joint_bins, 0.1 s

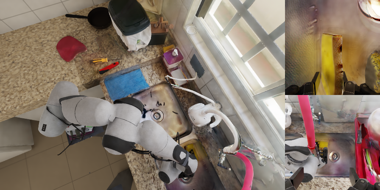R joints -4 -63 -7 -161 -1 127 -9, 355 -330 394, 49 2 -87, 1 -100 -2, 88. L joints -34 61 -14 -89 101 141 -34, 563 -198 -89, 68 3 -73, -73 8 -68, 44. Camera 296 9 978, 11 27 -95, 92 -39 0

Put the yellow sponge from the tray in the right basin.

128 128 128 128 128 128 128 254 132 124 124 123 121 131 131 128
